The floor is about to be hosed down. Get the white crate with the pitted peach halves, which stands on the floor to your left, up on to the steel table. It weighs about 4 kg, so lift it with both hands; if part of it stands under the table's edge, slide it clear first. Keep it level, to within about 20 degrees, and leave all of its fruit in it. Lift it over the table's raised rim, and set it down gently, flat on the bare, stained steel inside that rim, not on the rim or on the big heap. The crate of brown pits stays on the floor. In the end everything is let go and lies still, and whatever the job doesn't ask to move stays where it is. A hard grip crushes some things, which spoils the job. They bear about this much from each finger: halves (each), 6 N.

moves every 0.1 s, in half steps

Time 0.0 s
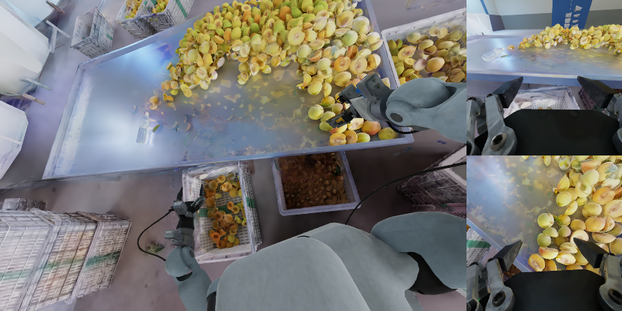C562 R536675346465582545579500561102e604557254 L385675288491527596600500509102e431685141

L501496502e498500501
L507486512504502499500e489498502
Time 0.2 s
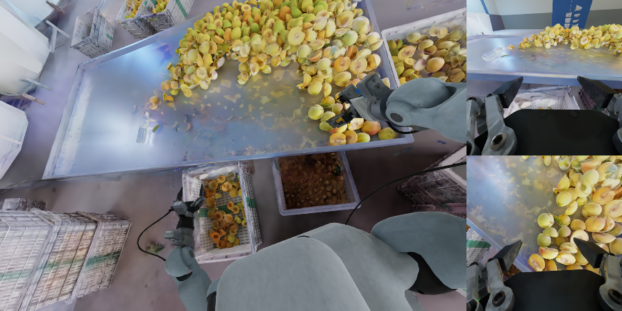C562 R536675346465582545579500561102e604557254 L386674288491527596600500509102e431685141

L517470525510506500500e476496505
L524458537513508499500e463494508
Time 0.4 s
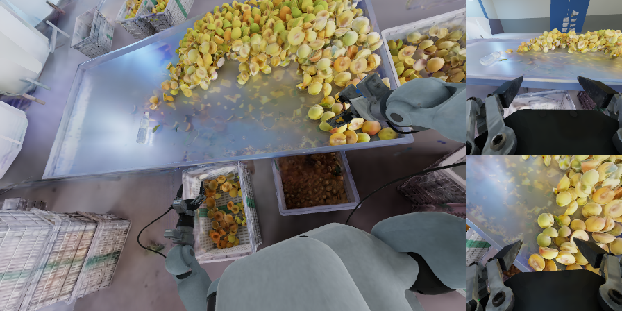C562 R536675346465582545579500561102e604557254 L388671291493523597600500507102e428685141

L531450544515508497500e450490511
L538440550517510496500e441486513
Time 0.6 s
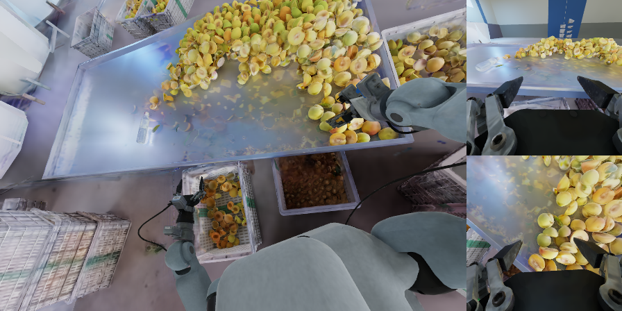C562 R536675346465582545579500561102e604557254 L391665296496517598600498504102e422684143

L547436552518510492500e434482517
L549432553519510488500e427476520
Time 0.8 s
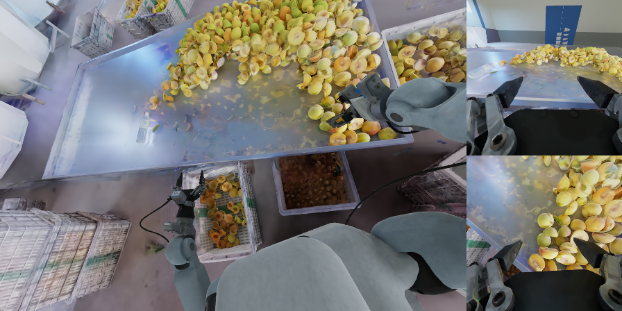C562 R536675346465582545579500561102e604557254 L395658302500510599600494501102e415681144

L554436552516510485500e421470522
L550444551512508482500e415462527
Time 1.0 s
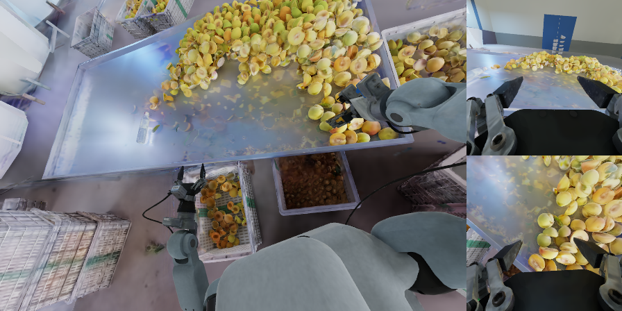C562 R536675346465582545579500561102e604557254 L400652307503504600599487497102e407678147

L548456548509506480500e415454529
L541474545504504476500e416446532
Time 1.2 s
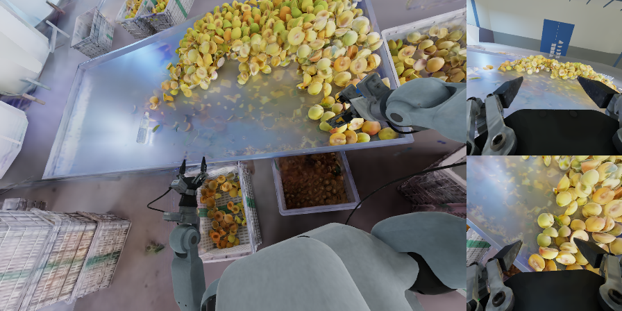C562 R536675346465582545579500561102e604557254 L404647312505501600598479496102e398673150

L534494539496500472500e418436534
L523518534488496471500e420428534
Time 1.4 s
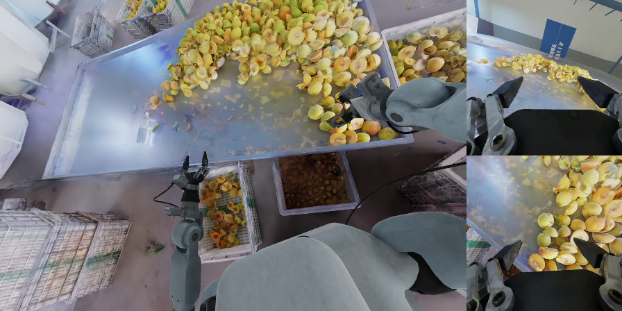C562 R536675346465582545579500561102e604557254 L407647316504503600595468497102e390666153

L514544528480492473500e426420536
L500570518472486473500e432412537
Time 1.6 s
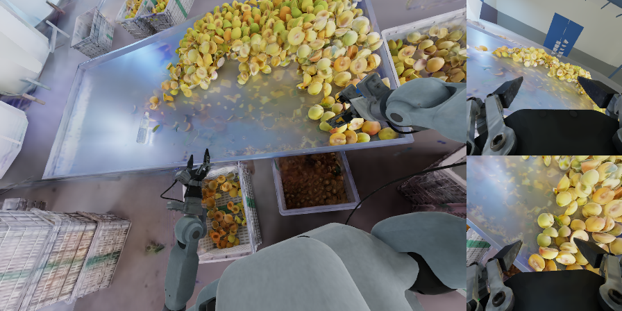C562 R536675346465582545579500561102e604557254 L407653318500511599591458505102e382657157

L487592501465480475500e438406537
L472612481458474478500e447400535
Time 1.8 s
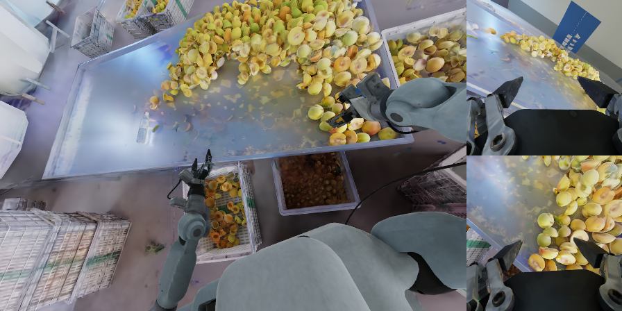C562 R536675346465582545579500561102e604557254 L405660318495521598587452515102e377650160

L457628457451470480500e457398533
L442634431446466485500e466396529
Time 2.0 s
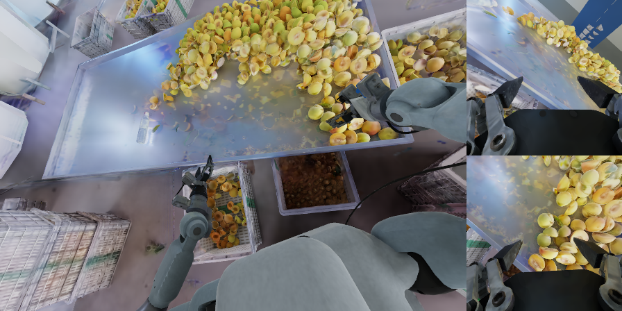C562 R536675346465582545579500561102e604557254 L399678312484544588578450539102e372636164

L429632401443460491500e475394529
L423622373444456495500e484394525
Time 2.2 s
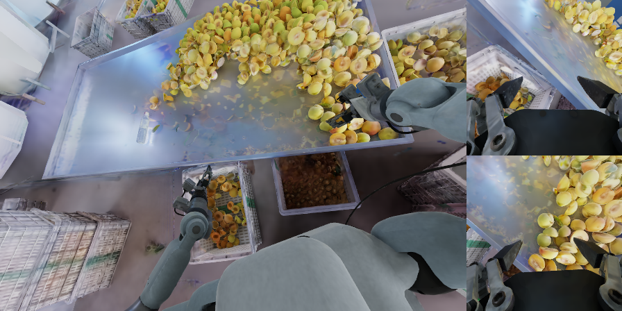C562 R536675346465582545579500561102e604557254 L391691301473562574568458560102e369625167

L419606349443454499500e493396521
L421588329442452501500e502400519
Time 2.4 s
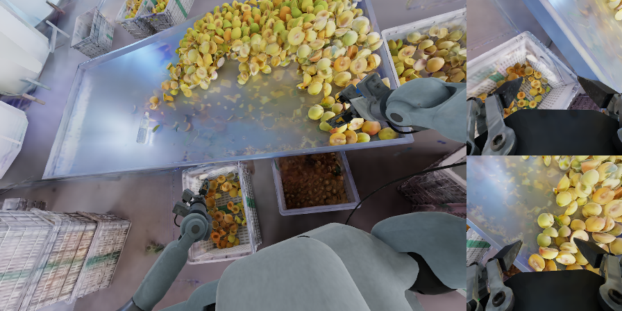C562 R536675346465582545579500561102e604557254 L382702284462576553555473579102e369615169

L426562316446452502500e507406514
L438540311448452502500e514414510
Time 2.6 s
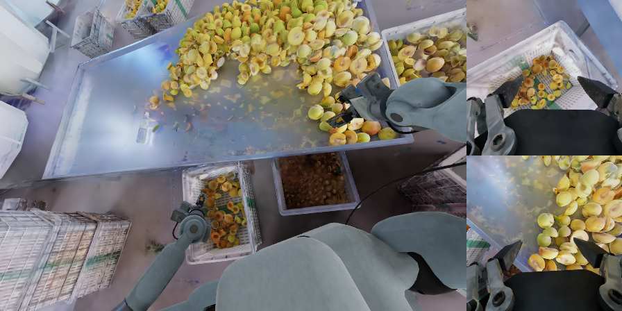C562 R536675346465582545579500561102e604557254 L375708264455584529540490591102e370605170

L447516317452454505500e517422508
L460500328457458506500e519432508
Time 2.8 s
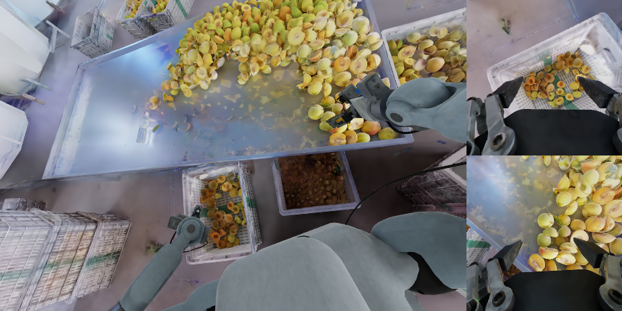C562 R536675346465582545579500561102e604557254 L370709245450587506524507597102e372597171

L473488346464460506500e519440505
L486480369470466505500e518450504
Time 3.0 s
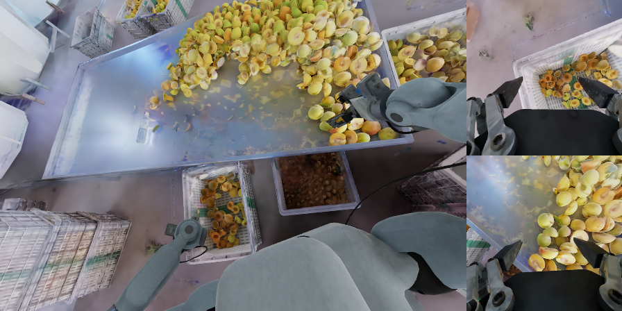C562 R536675346465582545579500561102e604557254 L368709232449586491513517598102e373593172

L491478397476472505500e516462504
L497482425483480502500e512472503
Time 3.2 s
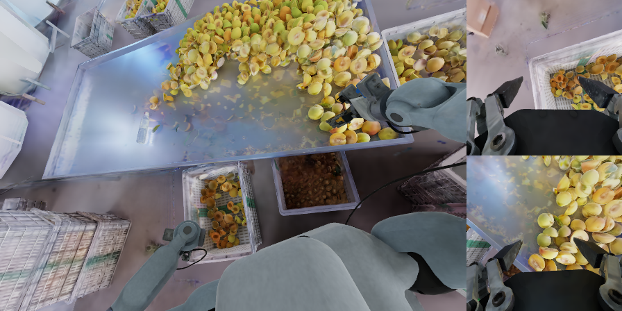C562 R536675346465582545579500561102e604557254 L368706221449584478502526596102e375588172

L499490459489488502500e506484501
L500496484496496501500e501496502
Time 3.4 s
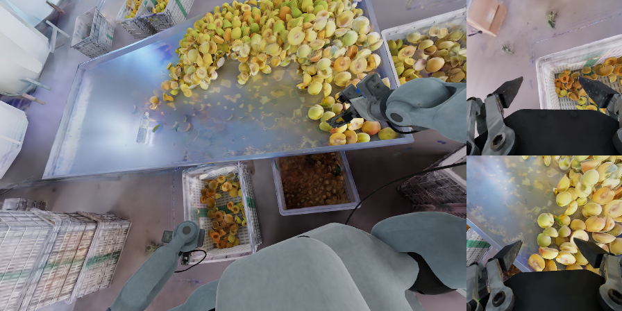C562 R536675346465582545579500561102e604557254 L367705216450582472497530595102e375587172

hold
hold
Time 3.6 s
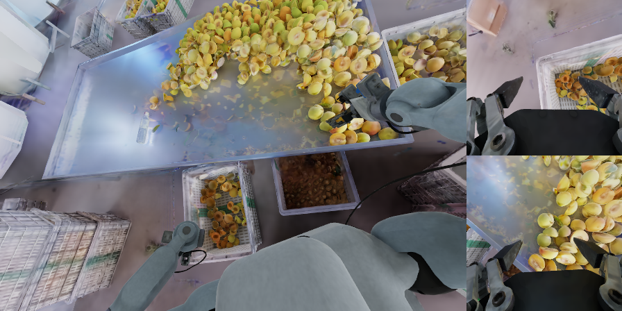C562 R536675346465582545579500561102e604557254 L367705216450582472497531595102e376587172

hold
hold
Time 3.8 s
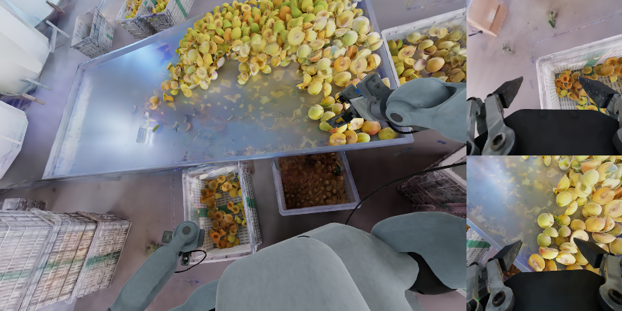C562 R536675346465582545579500561102e604557254 L367705216450582472497531595102e376586172

L500510490506498499460
L501524480511494498460
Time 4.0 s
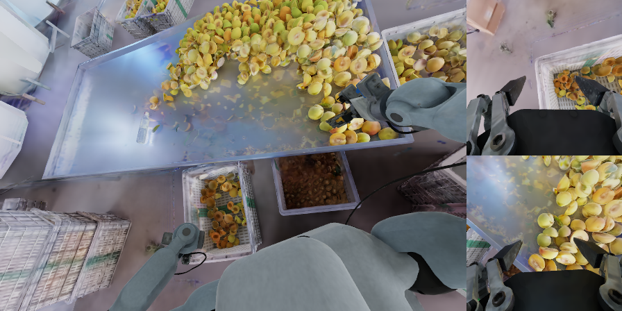C562 R536675346465582545579500561102e604557254 L367707215451583475497527596083e377585171

L503530468515490499460
L504534466521488499477e526490451
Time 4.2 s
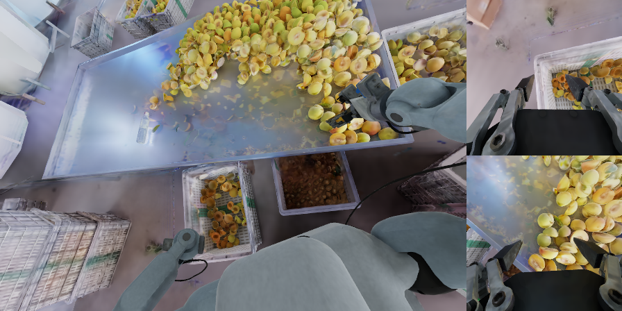C562 R536675346465582545579500561102e604557254 L367710213451585479494521598058e379583168

L507534463523486497489e533492440
L506536466526486496500
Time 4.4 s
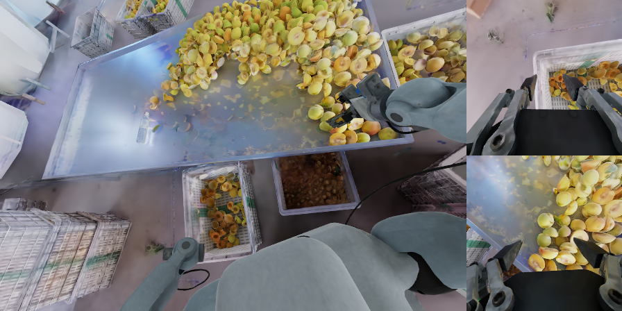C562 R536675346465582545579500561102e604557254 L368714210453587485490511599051e382582162

L504534464524486495500
L505534462523486497500e535496449
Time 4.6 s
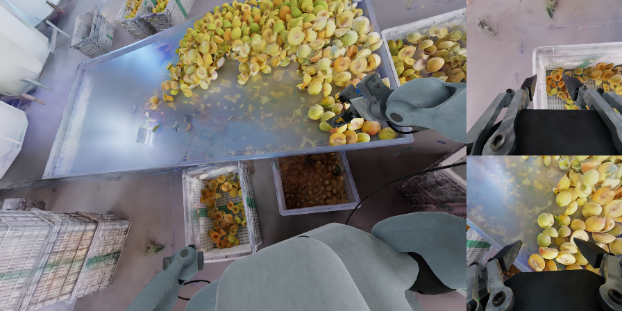C562 R536675346465582545579500561102e604557254 L368716208455589490486504599051e385579160

L506536465521486497500e529510447
L507538469521486497500
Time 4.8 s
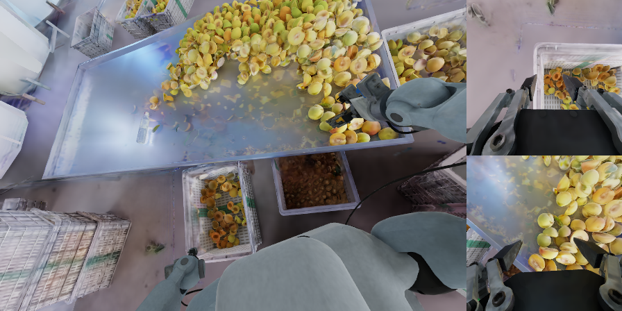C562 R536675346465582545579500561102e604557254 L369720205456590496482496598051e389580154

L503538470515490499500
L504540466509494498500e502526474
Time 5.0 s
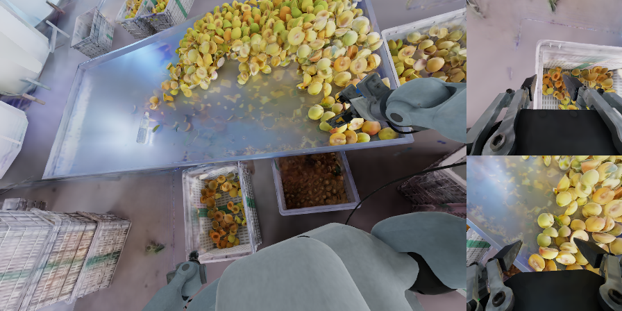C562 R536675346465582545579500561102e604557254 L369725202456590501479489597051e390581152

L505536479e499536471
L503530486
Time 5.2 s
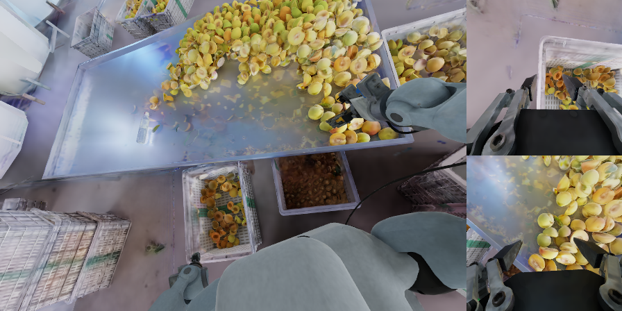C562 R536675346465582545579500561102e604557254 L370728200457590502478488597051e390584149

L503516495
L501504496e497512493
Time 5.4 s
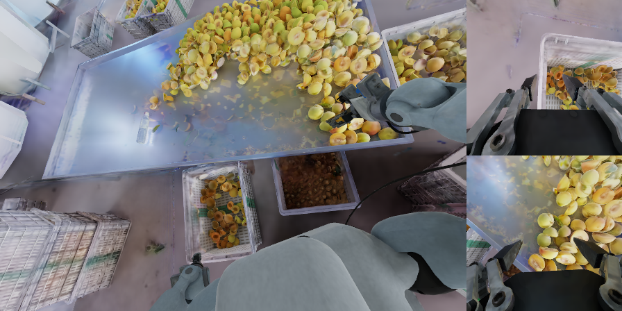C562 R536675346465582545579500561102e604557254 L370729200457590502478488597051e389586149

L498500500e499508494
hold
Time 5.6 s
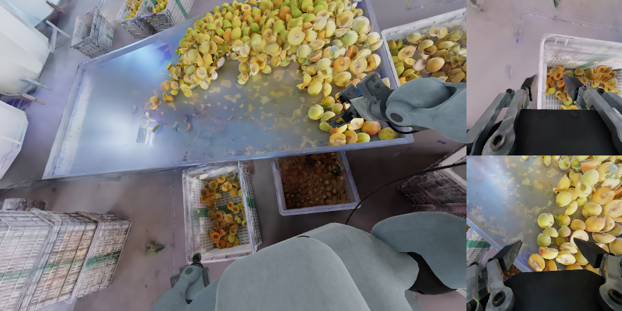C562 R536675346465582545579500561102e604557254 L370729200457590502478488597051e389586148

hold
hold
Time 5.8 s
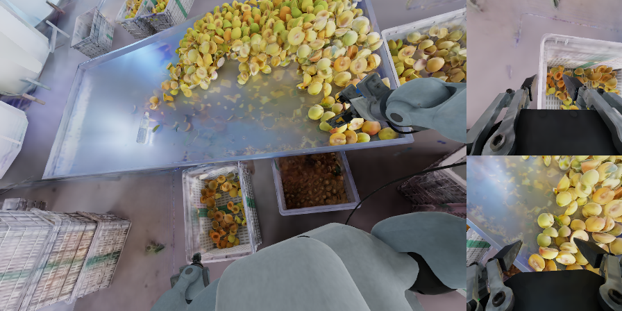C562 R536675346465582545579500561102e604557254 L370729200457590502478488597051e389586148

R491498496500500500460 L514512501
R480494491500498500460 L528522503
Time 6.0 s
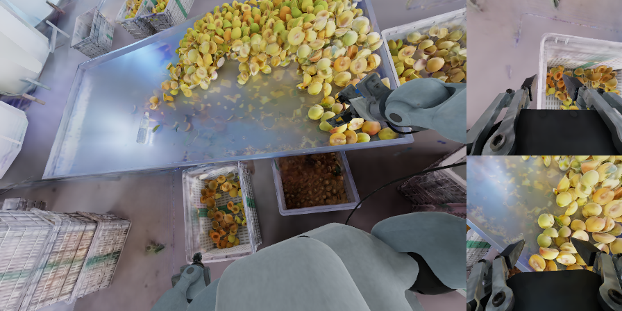C562 R535675346465582545579500561083e604557254 L371730200456590502477487597051e387588149

R463490481500496500460 L552536504498500500500
R456490477500496500477 L565542505e490604456
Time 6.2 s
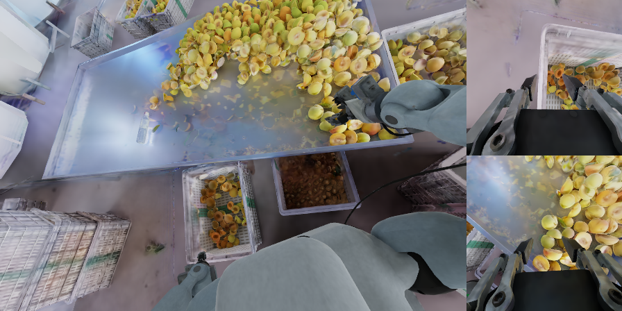C562 R532673345465582545579500561057e604557254 L376734200456590501478488597051e385594149

R441488470498494501490 L585546508e538658392
R432488465498494501500 L594550518e565690380
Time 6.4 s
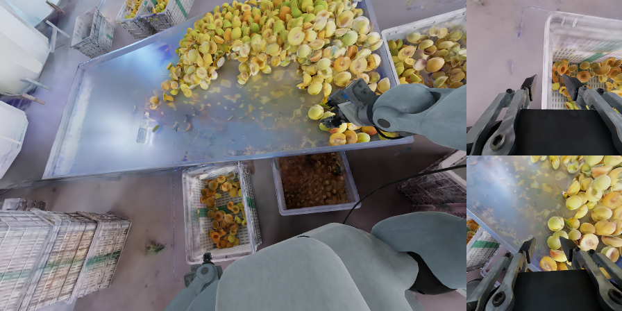C562 R527673342464582544578501562051e603556254 L379736199455589500478490597051e386601144

R419486460500492502500 L615556527504498499500e585716391
R408486454500490502500 L633560536e592722417
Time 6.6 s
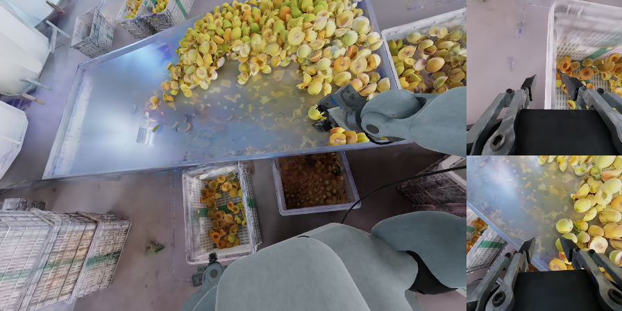C562 R517670338462582543577502564051e600555256 L387740199454589499478490597051e394619133

R402486452500488502500 L644556544505500495500e589710447
R402488452500486502500 L645550547505500495500e580686474
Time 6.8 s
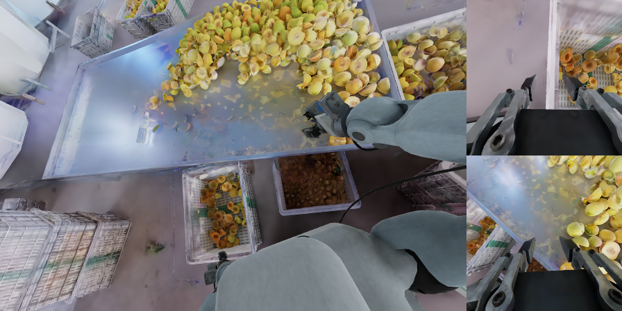C562 R507669333459581541574503567051e596553258 L398745201453588499478489597051e402636128

R402492452500486502500 L620534541505500495500e575638487
R402496452500486502500 L587522525504500493500
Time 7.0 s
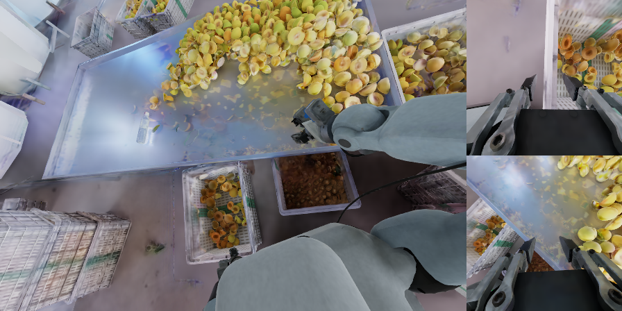C562 R500668330457581540572504569051e593551261 L408747205454589501478488597051e408648126

R400500452500486502500 L549510510
R400502452497486503500 L534506504e575536479
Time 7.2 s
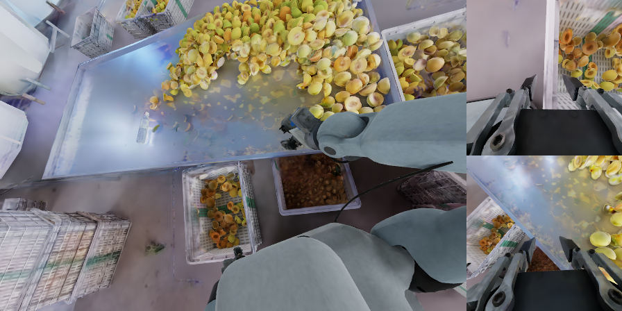C562 R487668324454581537568505573051e585549266 L413748206455589501478488597051e414653125

R402506452497486503500 L518504502500500500460e583524472
R403506457499486504500e442500556 L507502497498496500460
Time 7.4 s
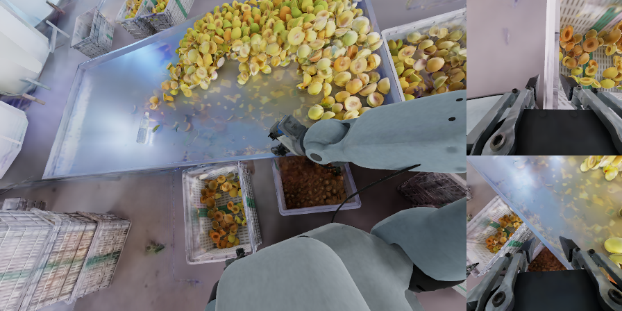C562 R478669319451580534564507576051e579548270 L415749206456590501477488597031e421655123

R401512456499486504500e440508562 L496500499500498500460
R400516454499486504500 L495500503502500500478e553504484
